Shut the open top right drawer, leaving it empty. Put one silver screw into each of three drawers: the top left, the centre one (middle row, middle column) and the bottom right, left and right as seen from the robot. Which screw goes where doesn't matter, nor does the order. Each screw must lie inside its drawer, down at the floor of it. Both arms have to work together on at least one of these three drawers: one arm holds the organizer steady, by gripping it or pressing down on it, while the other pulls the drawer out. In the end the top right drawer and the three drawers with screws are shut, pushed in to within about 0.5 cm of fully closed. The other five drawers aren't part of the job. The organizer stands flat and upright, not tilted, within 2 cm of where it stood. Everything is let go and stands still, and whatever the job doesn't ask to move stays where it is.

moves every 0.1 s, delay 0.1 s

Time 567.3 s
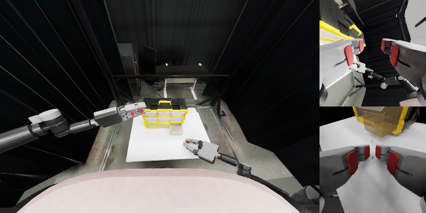C549 R561718327432551553566511574024e623621230 L475613347589508544520405477061e342582263 E500548

hold
hold
hold
hold
hold
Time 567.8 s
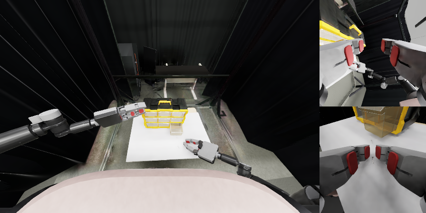C549 R561718327432551553566511574024e623621230 L475613347589508544520405477061e342582263 E500548

hold
hold
hold
hold
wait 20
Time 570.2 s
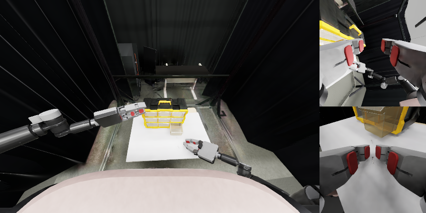C549 R561718327432551553566511574024e623621230 L475613347589508544520405477061e342582263 E500548

hold
hold
R500498500
R500497500500500501500
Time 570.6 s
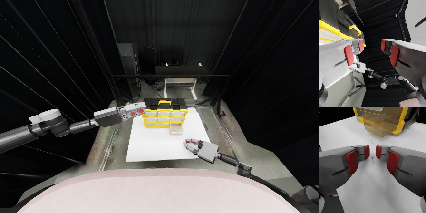C549 R561717327432551553566511574024e623621230 L475613347589508544520405477061e342582263 E500548

R500491500500501503500
R500487500501502504500
R500486500501501504500
R501488500501501504500
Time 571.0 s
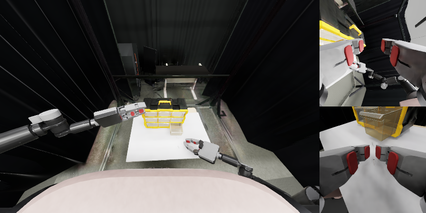C549 R560714327431548554566513574024e623620228 L475613347589508544520405477061e342582263 E500548

R501487500502501503500
R501486500502501503500
R501486499502501503500
R502486500501501503500
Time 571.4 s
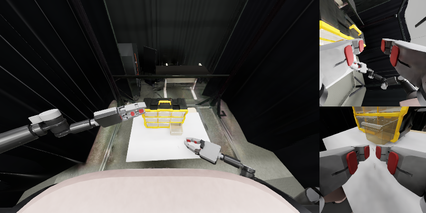C549 R561708327429543556567515573024e624620227 L475613347589508544520405477061e342582263 E500548

R502486500501501504500
R502486500502501504500
R501488500502501502500
R501488499502501502500
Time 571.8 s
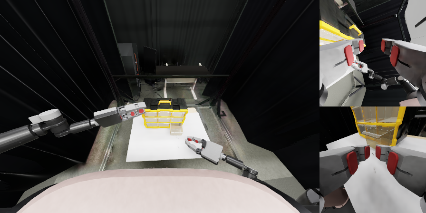C549 R561702327428538558567516572024e624620225 L475613347589508544520405477061e342582263 E500548

R501486499502500503500
R502486500502500502500
R503486500502501502500
R502486499502501502500
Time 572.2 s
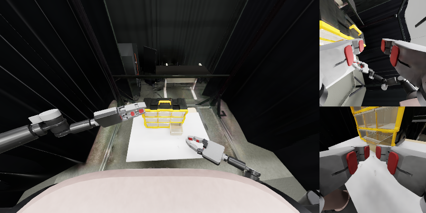C549 R562697327427534560567516573024e625619223 L475613347589508544520405477061e342582263 E500548

R502486499502500502500
R502486500502500503500e507496497
R502488500502500502500
R501488498502500501500
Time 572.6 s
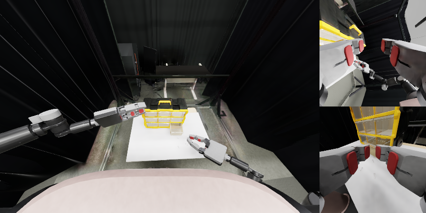C549 R563691327427529561567517572024e626618221 L475613347589508544520405477061e342582263 E500548

R501486499503500502500
R502486499503500502500
R503487499503500501500
R502486499503500501500
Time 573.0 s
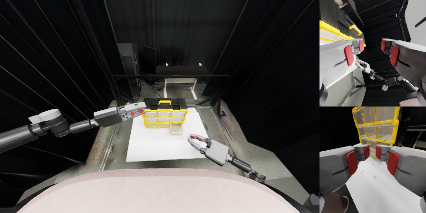C549 R563686326426525562566515573024e627618219 L475613347589508544520405477061e342582263 E500548

R502486499502500502500
R502486499502500502500
R502488499503500501500
R501487498503499501500
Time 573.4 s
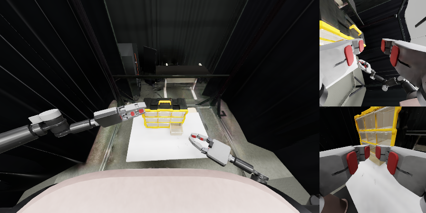C549 R564680326425521563566514574024e627617217 L475613347589508544520405477061e342582263 E500548

R501486498503499501500
R502486498503500500500
R502486498503500500500
R502486498503499501500
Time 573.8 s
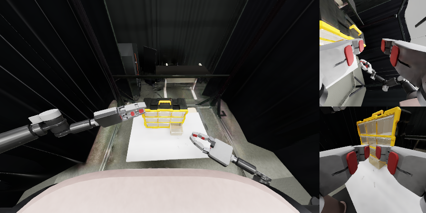C549 R564674325424517563565511575024e628616215 L475613347589508544520405477061e342582263 E500548

R501486498503499501500
R501486498504499501500
R501490499
R501490499502500500500
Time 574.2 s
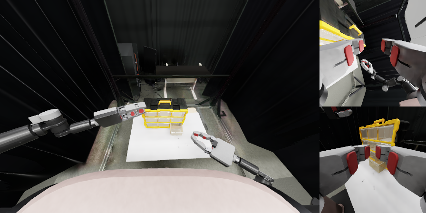C549 R564668324423513563564508577024e628615214 L475613347589508544520405477061e342582263 E500548

R501487498503500500500
R501486497504499500500
R501486497504499500500
R501488498503499500500
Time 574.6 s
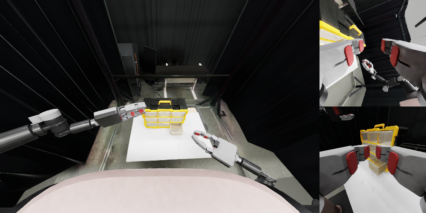C549 R565663324423510563563505577024e629615213 L475613347589508544520405477061e342582263 E500548

R500489498503499500500
R500489498503499500500
R500494498
R501498500
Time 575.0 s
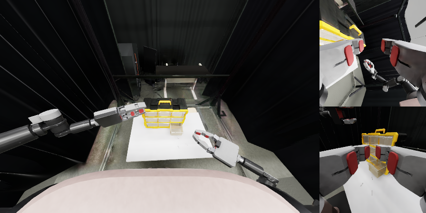C549 R565659323422507562562502578024e629614212 L475613347589508544520405477061e342582263 E500548

hold
hold
hold
hold
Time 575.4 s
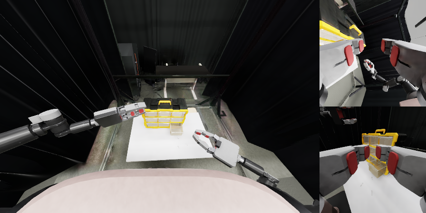C549 R565659323422507562562502578024e629614212 L475613347589508544520405477061e342582263 E500548

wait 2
R500507499e500507500 L500506500e500506501
R500514500e500514500 L500513500e500513501
R500518500e500518500 L500518500e500518500
R500518500e500518500 L500519500e500518500
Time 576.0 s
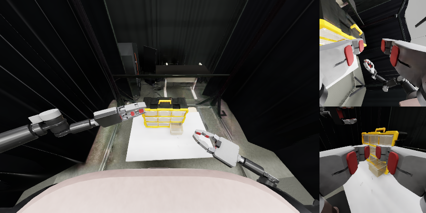C548 R565661325421507561561502579024e630616215 L474615348589508545520405477061e343584263 E500548

R500518500e500518500 L500518500e500518500
R500518500e500518500 L500518501e500518500
R500518500e500518500 L500518500e500518500
R500518500e500518500 L500518500e500518500
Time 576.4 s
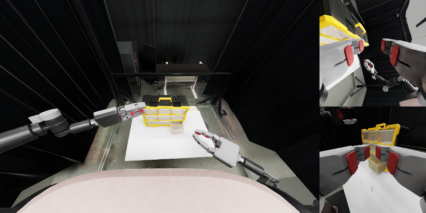C548 R566661325422507562562502578024e630616215 L475615349589508544520405477061e343584265 E500548

R500519500e500519500 L500519500e500518500
R500519500e500519500 L500519500e500518500
R500518500e500518500 L500518500e500518500
R500518500e500518499 L500518500e500518500
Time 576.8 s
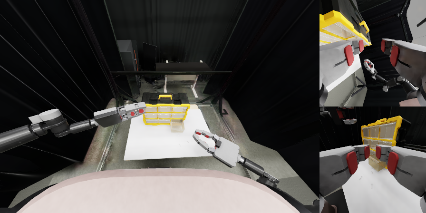C549 R562659322421507561561502579024e628614212 L471613344589508545520405478061e340582258 E500548

R500518500e500518500 L500518500e500518500
R500518499e500518500 L500518500e500518500
R500517500e501520497 L500517501e499518501
R500519500e501522497 L500519500e499520501
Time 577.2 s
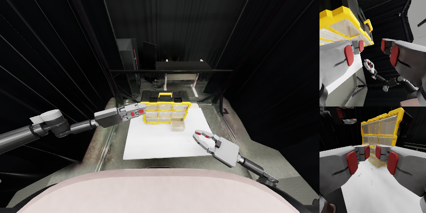C549 R564661321423507564564501577024e625616210 L474615347590508542520405477061e340584266 E500548

R500519500e500520499 L500519500e499519500
R500518500e500518500 L500518500e500518500
R500518500e500518500 L500518500e500518500
R500518500e500518500 L500518500e500518500
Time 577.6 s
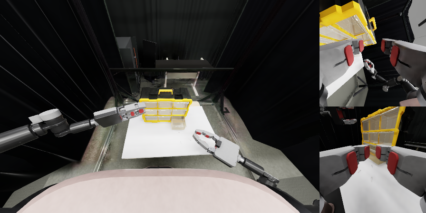C548 R567657323422507562562501578024e631613212 L476612347589508544520405477061e344581263 E500548

R500518500e500518500 L500518500e500518500
R500518500e500518500 L500518500e500518500
R500518499e500518500 L500518500e500518500
R500518500e500518500 L500518500e500518500
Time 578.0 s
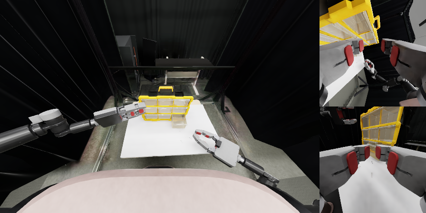C549 R567661321422507562562501578024e631617210 L476615345590508544520405477061e344584261 E500548

R500518500e500519500 L500518501e500518500
R500519500e500519500 L500518500e500519500
R500519500e500518500 L500518500e500518500
R500518500e500518500 L500518500e500518500
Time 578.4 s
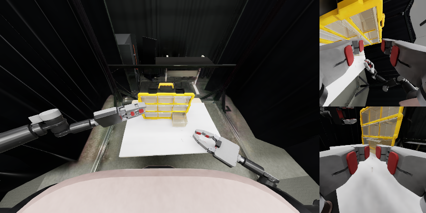C549 R567659322421507561561501579024e632615212 L476613345589508545520405478061e344582260 E500548

R500516500e501520497 L500518500e499518501
R500512500e501516497 L500513500e499514501
R500507500e501508499 L500506500e499507500
R500503500e501504499 L501503500e500503500
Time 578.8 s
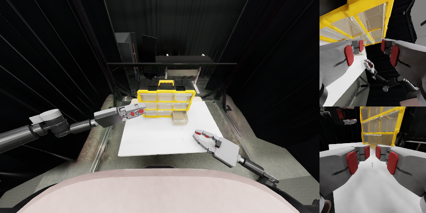C549 R568659320422507562562501578024e632614210 L477613344589508544520405477061e345582259 E500548

R500503500e501504498 L500503500e499503501
R500503500e501505498 L500503500e499503500
R500503500e501506497 L500503500e499504501
R500503500e501507497 L500503500e498504501
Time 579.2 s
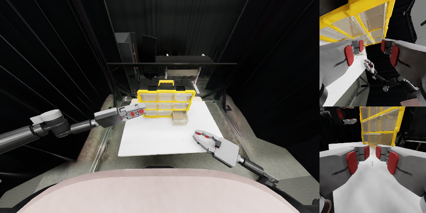C549 R568660320422507562562501578024e632614210 L477614344589508544520405477061e345583259 E500548

R499504499e501505499 L500504500e499504500
R500503500e501503500 L500503500e500503500
R500504500e500504499 L500503500e499503500
R501503500e500505499 L500503500e499503500
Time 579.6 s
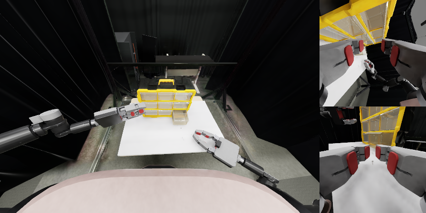C548 R572659321422507562562501578025e635614211 L481613345589508544520405477061e349582261 E500548

R500503500e501505498 L500503500e499504501
R500503500e501506497 L500503500e499504501
R500503500e502506497 L500503501e498504501
R500504500e501505499 L500504500e499504500
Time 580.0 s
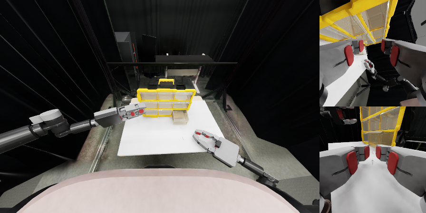C548 R571658321422507562562501578024e635614211 L481613345589508544520405477061e349582261 E500548

R501503500e500503500 L500503500e500503500
R500503500e500504499 L500503500e499503500
R500502500e501504499 L500502500e499502500
Re501503498 Le499502501
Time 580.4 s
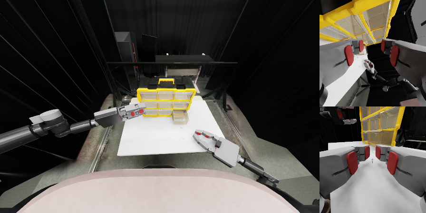C548 R572659321422507562562501578024e635614211 L481613345589508544520405477061e349582261 E500548

Re501503498 Le499501501
Re501503498 Le499501501
Re501503498 Le499501501
hold
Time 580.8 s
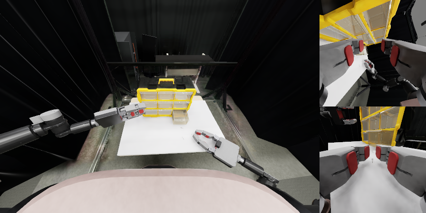C548 R572659321422507562562501578024e635614211 L481613345589509544520405477061e349582261 E500548

hold
hold
hold
hold
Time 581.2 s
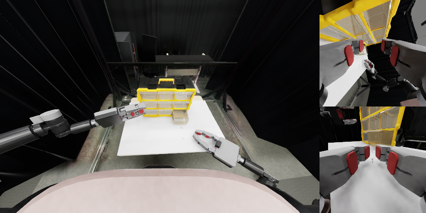C548 R572659321422507562562501578025e635614211 L481613345589508544520405477061e349582261 E500548

hold
hold
hold
hold
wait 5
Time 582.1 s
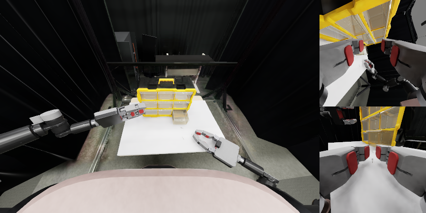C548 R572659321422507562562501578024e635614211 L481613345589508544520405477061e349582261 E500548

hold
hold
hold
hold
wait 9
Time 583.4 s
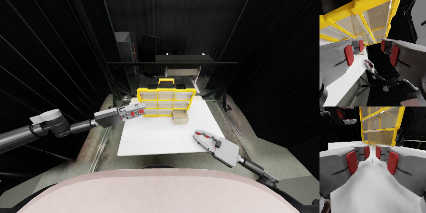C548 R572659321422507562562501578024e635614211 L481613345589509544520405477061e349582261 E500548

hold
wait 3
R498502501
R497504502
R497504502
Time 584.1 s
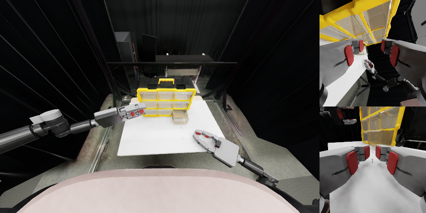C548 R571659321422507562562501578024e635614211 L481613345589509544520405477061e349582261 E500548

R498503502
R498503502
R499502501
R499502501
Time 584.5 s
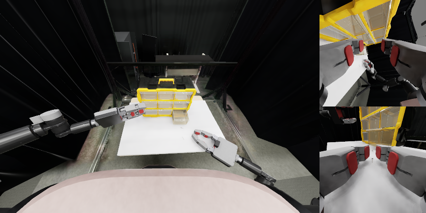C548 R571660322422507562562501578024e635615212 L481613345589508544520405477061e349582261 E500548

R498503501
R498503501
R499503501e494504503
R499502501e493505503
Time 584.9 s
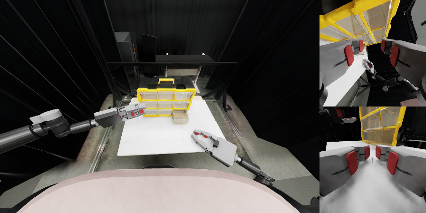C548 R570661322422507562562501578024e634615213 L481613345589508544520405477061e349582261 E500548

R499502502
R499502501
R499502501
R499503501
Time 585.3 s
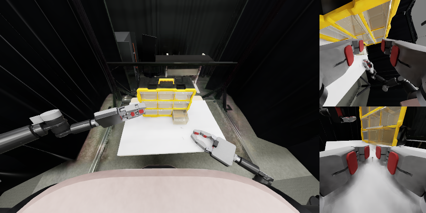C548 R569662323422507562562501578024e632616214 L481613345589508544520405477061e349582261 E500548

R500503501
R500503500
R500503500
hold
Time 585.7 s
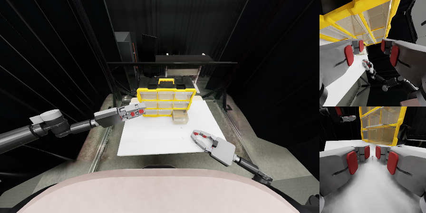C548 R569663323422507562562501578024e632616214 L481613345589508544520405477061e349582261 E500548

hold
hold
hold
hold
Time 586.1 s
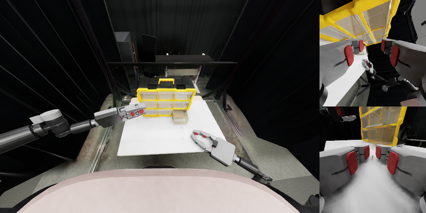C548 R569663323422507562562501578024e632616215 L481613345589508544520405477061e349582261 E500548

hold
hold
hold
hold
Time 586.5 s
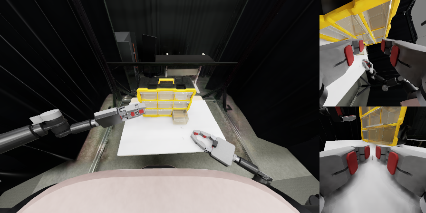C548 R569663323422507562562501578024e632616215 L481613345589508544520405477061e349582261 E500548

hold
R500502500
R500503500
R500502500
R500502500
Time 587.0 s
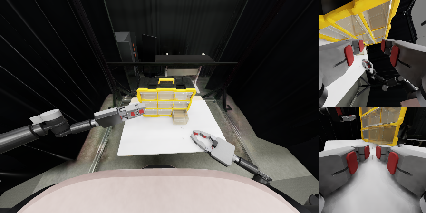C548 R569664323422507562562501578024e632617215 L481613345589508544520405477061e349582261 E500548

R500503499
R500503499
R500503500
R500503500
